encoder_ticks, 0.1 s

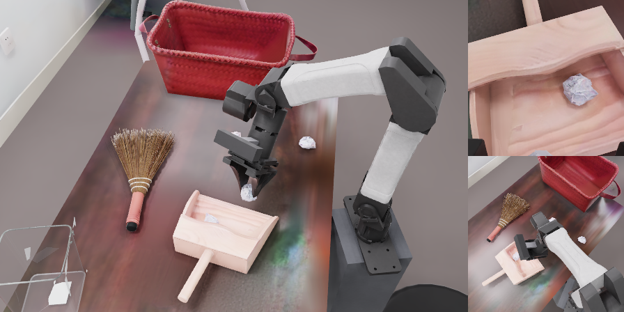R joints -33 87 58 -56 -37 -77, 255 -86 72, 40 47 -79, 72 -69 -5, 27. Camera 358 516 837, -8 -68 -73, -99 11 0
1667,3033,2704,1415,1624,1175,27

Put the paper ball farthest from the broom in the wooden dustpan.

1729,3049,2705,1426,1591,1139,8
